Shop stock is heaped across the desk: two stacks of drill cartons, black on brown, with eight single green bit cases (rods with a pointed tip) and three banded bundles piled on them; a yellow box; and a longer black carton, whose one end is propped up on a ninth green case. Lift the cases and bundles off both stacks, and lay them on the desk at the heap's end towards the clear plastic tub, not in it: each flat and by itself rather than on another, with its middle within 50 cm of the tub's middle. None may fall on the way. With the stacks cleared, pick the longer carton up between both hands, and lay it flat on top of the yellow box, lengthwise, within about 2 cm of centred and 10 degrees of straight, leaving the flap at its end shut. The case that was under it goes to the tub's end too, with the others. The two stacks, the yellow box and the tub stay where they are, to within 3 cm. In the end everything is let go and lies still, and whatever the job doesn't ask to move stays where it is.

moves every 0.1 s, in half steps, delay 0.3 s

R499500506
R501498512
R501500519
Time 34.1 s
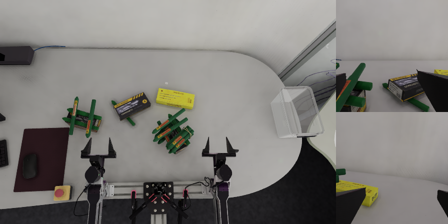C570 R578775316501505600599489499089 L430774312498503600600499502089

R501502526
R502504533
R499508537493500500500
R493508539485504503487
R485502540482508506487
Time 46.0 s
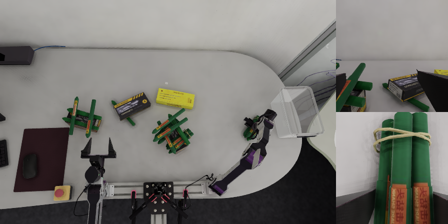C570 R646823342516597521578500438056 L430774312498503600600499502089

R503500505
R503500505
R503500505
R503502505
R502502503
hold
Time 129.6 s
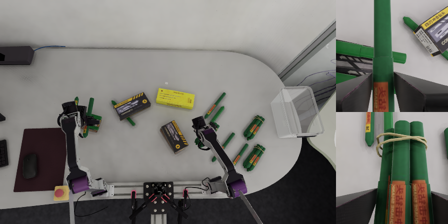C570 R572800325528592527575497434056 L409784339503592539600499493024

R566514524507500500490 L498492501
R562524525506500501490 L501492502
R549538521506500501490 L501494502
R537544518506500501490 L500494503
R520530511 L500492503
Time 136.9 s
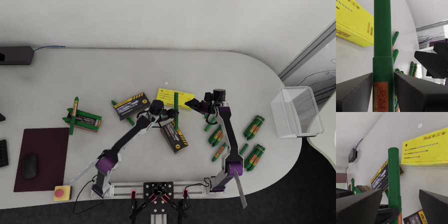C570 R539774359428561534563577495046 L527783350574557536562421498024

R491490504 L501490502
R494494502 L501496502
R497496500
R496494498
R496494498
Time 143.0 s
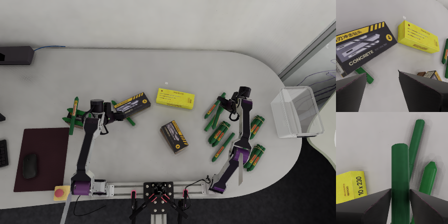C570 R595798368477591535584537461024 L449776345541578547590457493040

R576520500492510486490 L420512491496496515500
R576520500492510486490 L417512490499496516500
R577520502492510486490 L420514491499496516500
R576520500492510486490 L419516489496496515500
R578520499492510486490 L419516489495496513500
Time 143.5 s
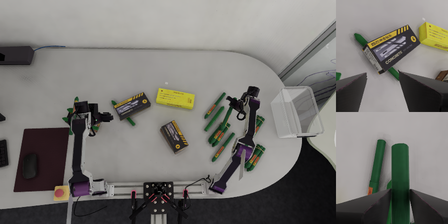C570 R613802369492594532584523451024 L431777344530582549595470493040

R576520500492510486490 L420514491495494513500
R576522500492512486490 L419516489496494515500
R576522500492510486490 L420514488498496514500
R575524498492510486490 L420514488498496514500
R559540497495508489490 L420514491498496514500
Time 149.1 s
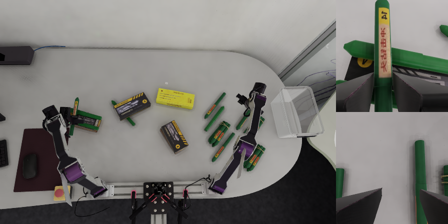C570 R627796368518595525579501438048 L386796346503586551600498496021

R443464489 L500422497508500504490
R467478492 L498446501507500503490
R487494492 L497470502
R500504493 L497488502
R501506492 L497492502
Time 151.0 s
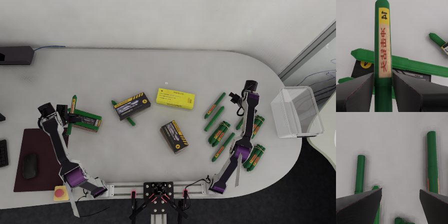C570 R615790365515596523579502439048 L391784344505586551600496498021

R449492487504492512500 L580492495503502483490
R449492487504492512500 L581490494503502483490
R449492487505492511500 L581492494503502483490
R447492488505492511500 L580490495504502485490
R449492487504490512500 L581492494504504485490
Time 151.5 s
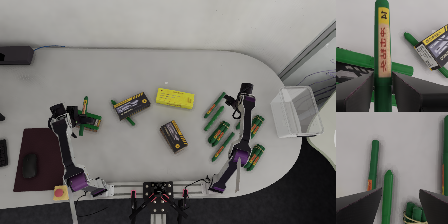C570 R604788362506596527582511443048 L407784343516585550598483497021

R449492487504490512500 L581492494503504483490
R449492487505492511500 L581492494503502483490
R447492488505492511500 L580492495503502483490
R446492487504492512500 L583492493503504483490
R449492487504492512500 L580492492503504483490
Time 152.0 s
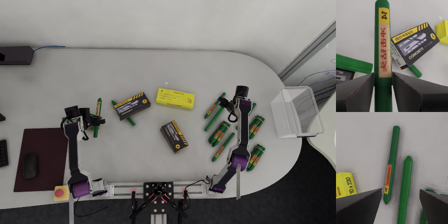C570 R592786360494595531584522450048 L425784341528582550595469498021

R449494487505490511500 L580492492503504483490
R449494487505490511500 L581492494503502483490
R449492487504492512500 L581492494503504483490
R449492487504492512500 L582492491503504483490
R449492487505492511500 L582492491503504483490
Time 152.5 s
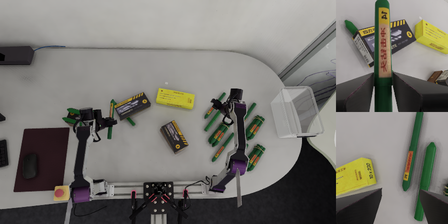C570 R580784357482592534584532457048 L444783339539577550590456499021

R449494487505492511500 L582492491503504483490
R448494485504490512500 L582492491503504483490
R448492485504490512500 L582494491503504483490
R449492487503492510500 L580494492503504483490
R449492487505492511500 L579494491503502483490
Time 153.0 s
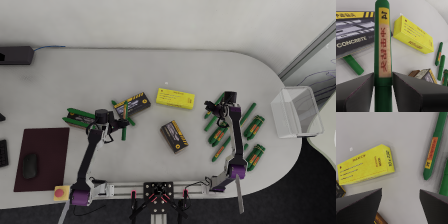C570 R568782354471588536583543464048 L462782337550571550583444498021

R449494487505490511500 L582496491503502483490
R451494486504490512500 L581498489501504484490
R449494487504492512500 L581498489500504483490
R448494485504492512500 L582496491500502483490
R448494485505490511500 L579496491501502484490
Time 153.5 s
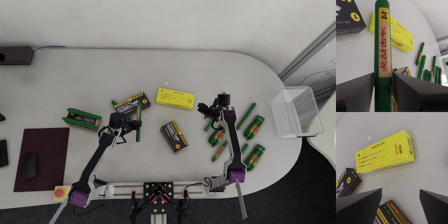C570 R556780352459584537580552471048 L481782336559563550574432498021

R445492485505490511500 L581498489503504483490
R442492484504490512500 L581498489502504482490
R451494486503490510500 L567500491500504486490
R445494485504490512500 L538500495500502493490
R434490483506490515500 L514496500
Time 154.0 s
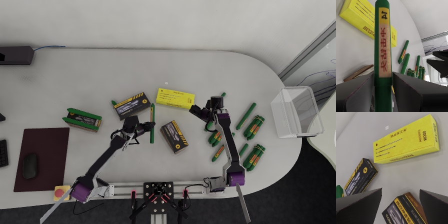C570 R543778349449577537576561478048 L499781334568554550563422498021

R423490478507486517500 L504490502
R426490479507486517500 L504488502
R452496485504492509500 L504490502
R461498486503492508500 L504490502
R459496487503492510500 L504490502
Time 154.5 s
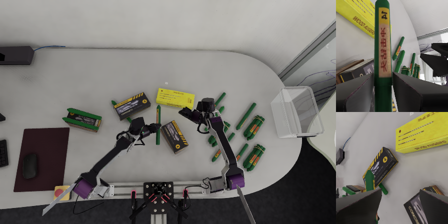C570 R528775346436568536569571488048 L503783333569553548562421498021

R459496487503492510500 L502490503
R469498490502494506500 L502490503
R474498491501496504500 L501492502
R477498492501496504500 L501492502
R480500492502496503500 L501492502
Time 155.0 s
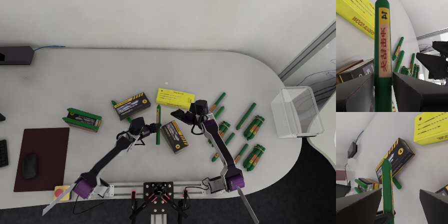C570 R519774344430562534564576493048 L503782333570553549561421498021

R484500494502496503500 L501492502
R484500494501496504500 L501492502
R484500494 L501494502
R484502494501496504500 L501496502
R489504495
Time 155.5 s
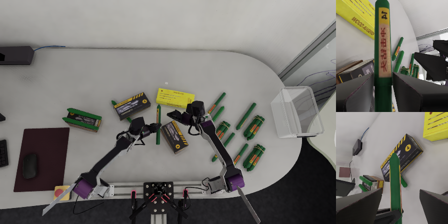C570 R515773343427559534562579496048 L503782333570552549561421498021

R496506498
R499506498
hold
hold
hold
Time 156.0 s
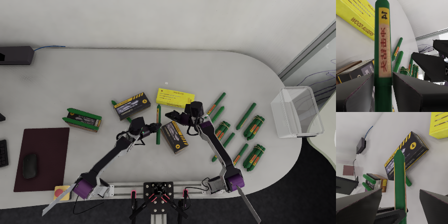C570 R513772342425557533560580498048 L503781333570552549561421498021

hold
R487510506502498499500
R478516513504496499500
R465530520506496498500
R459540524506496498500
R461538518
R469534515
R476522512
R481514508
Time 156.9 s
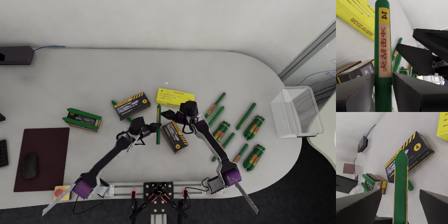C570 R506778346424556533560580503048 L503781333570552549561421498021

R489508505502500499460
R495504503502500499460
R500500503500500500466
R502502503499500498479
R502502503499500498479
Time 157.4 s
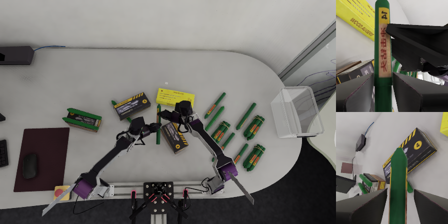C570 R502781347424555533560580504022 L503781333570552549561421498021

R501504502499500498479
R501504502 L502500499501500502518
R501504502 L502500499500500500518
L500500497500500500515
L498508497
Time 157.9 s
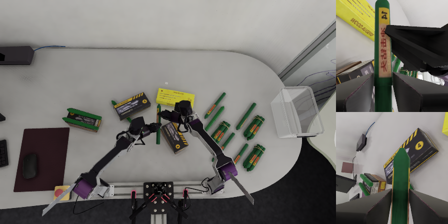C570 R501781347424556533560580504022 L503781333570552549561420498022

L498508497
L498508497
L498508497
L485498486
L472490478
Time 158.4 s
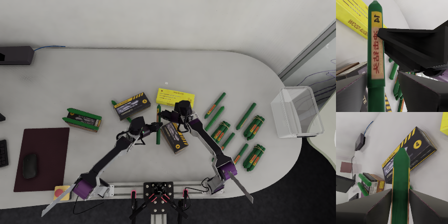C570 R501782347424557532561579503022 L504780334570551550560420497038

R524506493499504496490 L448482478495494503500
R548512485496508491490 L428484482490488507500
R558512481495510489490 L428484485491486509500
R562510480496510488490 L438492492491486509500
R567510477495510486490 L444502500490484510500
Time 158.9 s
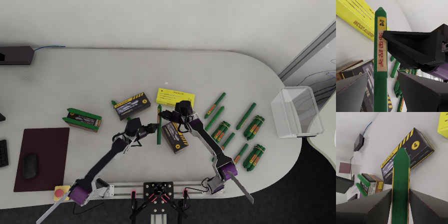C570 R506784346427560533563577501022 L496777330567554551562422502038

R570512475495512486490 L446508504488482511500
R571512476495512486490 L447506505487482509500
R571512476495512486490 L447504505487482509500
R570512477495512486490 L446506507487482509500
R569512476495512486490 L447506505487482509500
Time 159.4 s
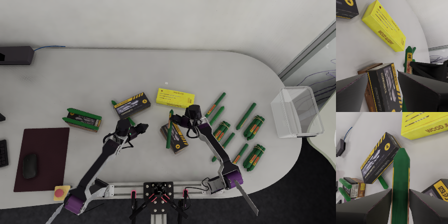C570 R521787341438570536572569491022 L483777329556564553567427516038

R570514475494512485490 L445506505487482509500
R570514475494512485490 L447506505487482509500
R571514476494512487490 L447506505488482511500
R571516476494512487490 L447508505485482510500
R570516477494512485490 L447508505485482510500
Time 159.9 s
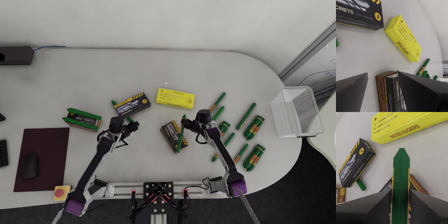C570 R538791336452579538579558480022 L470778330543573553569435533038

R570516475494512485490 L447510505485482510500
R570516475495512486490 L446510504485482510500
R570516475494512487490 L446510504487482509500
R570516475492512486490 L446510504487482509500
R571518476494512485490 L446512504485482510500
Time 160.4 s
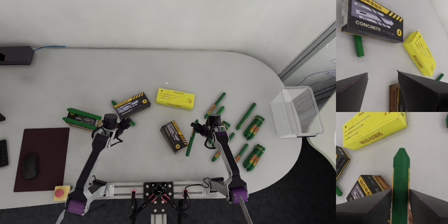C570 R555795331465586538583546470022 L458778331530581551568445548038

R569518476494512485490 L448512503485482510500
R569518473492512486490 L448510503484482509500
R570518475492512486490 L445510502484482509500
R570518475492514486490 L446510504485482510500
R569518473492514486490 L446512504485482510500
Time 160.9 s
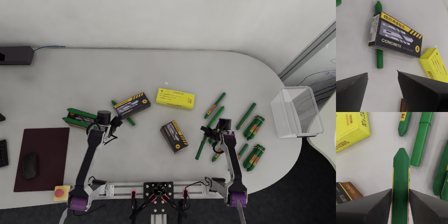C570 R572799326480592535586533461022 L446779332516587546564455562038

R571518472492512486490 L448510503484482509500
R568518474494512487490 L448510503484482509500
R569520473492514486490 L448510503484482509500
R569522473492514486490 L446512504484482509500
R569520476492512486490 L448512503484482509500
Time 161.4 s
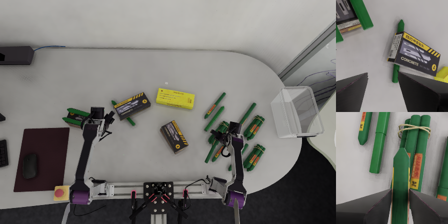C570 R590803320496595532585520451022 L434780333503592539557467575038

R569524476492512486490 L447512501484480509500
R569526476492512486490 L447512501484480509500
R566528475494512487490 L448510503485482510500
R549546480496510491490 L445512502484482509500
R536564485495508493490 L442512502483480510500
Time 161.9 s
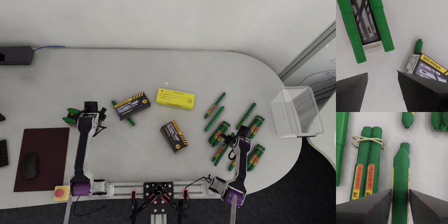C570 R607807315512596526581506442022 L422781334490595528547479586038

R518562484493504497490 L450512501484482509500
R505544487494502499490 L457518501487486506500
R500526493 L458522500487486506500
R499516498 L460524499487488506500
R499514498 L468524500488490504500
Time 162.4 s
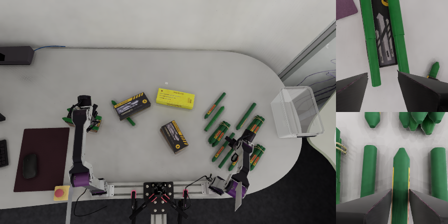C570 R615818312518596523578500438022 L410782335479596517537491593038

R499512498 L474520499491492501500
R498510497 L479516498492492503500
R499508498 L482514496492494503500
R500506497 L489510495494496502500
R499508498 L492514496
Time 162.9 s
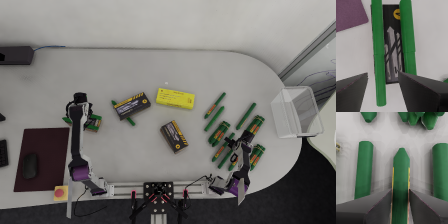C570 R615820312519596523578500437022 L403786336474596510530498596038

R499510498 L493518497
R498512497 L493522497
R498510497 L495518496
R497510495 L497512495
R498510494 L498508497
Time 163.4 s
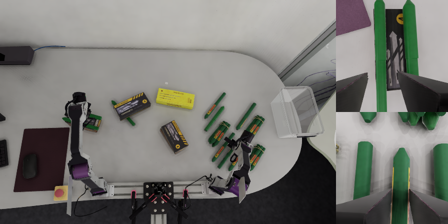C570 R615821313519595524578500437022 L401787336473596509528499596038

R498510494 L498508497
R497510495 L498508497
R497510495 L498508494
R497510495 L498508494
R495510493 L498506497
R495510493 L498506497
R497510492 L498506497
R497510492 L498506497
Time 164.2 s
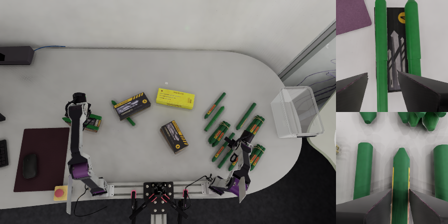C570 R615821313519595524578500437022 L401788336474596508528499596038

R497510492 L498504497
R495510493 L498506497
R495510493 L498506497
R495510493497500502514 L493522497
R497510492497500502513 L489538498
R496496491497500502511 L489554495
R497476495 L490562493
R493448497 L493552493
R492426503 L494542492
R479420512 L497532495
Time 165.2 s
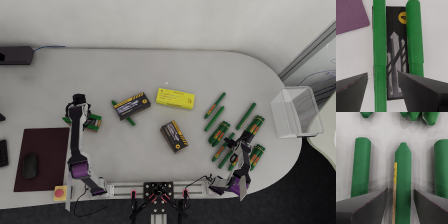C570 R614821311518596521578500437033 L399795337473596510528498596038

R467422519 L497528495
R473452514 L498520494
R467462516503496498515 L498512494497498500462
R454464515500498500515 L499508496497498500462
R442456519500496500508 L499494496497500500476
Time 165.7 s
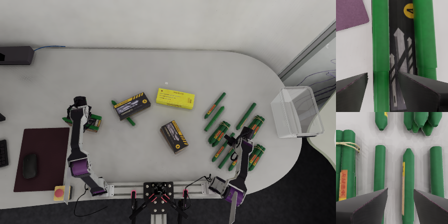C570 R610806313518596523578500438033 L398801337473596509527499596038

R443454523 L500482493497500500480
R463470514 L500484493497500500479
R463470514 L499464496500498500479
R453464514 L501448492
R443458520 L501436492
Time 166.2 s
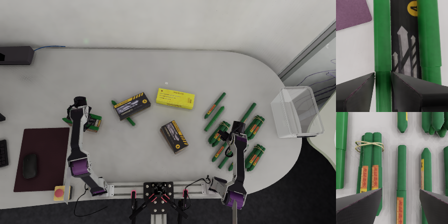C570 R599798317518596523579500438047 L398800336473596507527501596021

R445458522 L501436492
R465474513 L501460494
R485490506 L500482497
hold
R499502496
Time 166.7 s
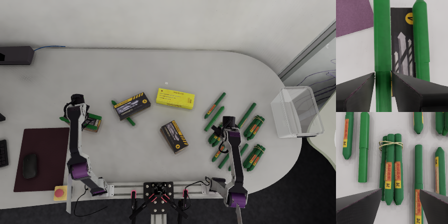C570 R588790321518595524579501438047 L399788334473596507527500596021

R501500494
R501500494
R499500496
R499500496
R499500496
R499500496
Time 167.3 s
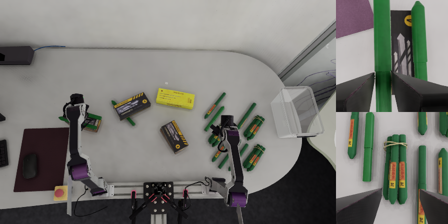C570 R588790321518596523579500438047 L399788334474596507527501596021

R499500496
R499500496
R500500497
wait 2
R486496508502496506500 L531498505505510494490
R473494517504492512500 L560496509509520489490
R474492516505494511500 L559496510509518489490
R472492520505492511500 L560496509509518489490
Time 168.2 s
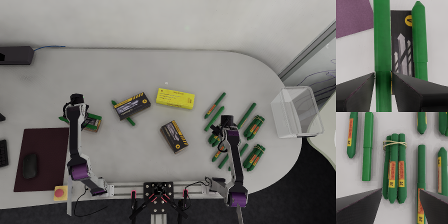C570 R588790321517596523579501438047 L400788333474596507527500596021

R463490524506490515500 L569498510510522486490
R461488528507488517500 L577496512510526486490
R460488531509488516500 L577494512512524486490
R460486531509488516500 L580494512512524486490
R459486529508488514500 L579496511512524486490
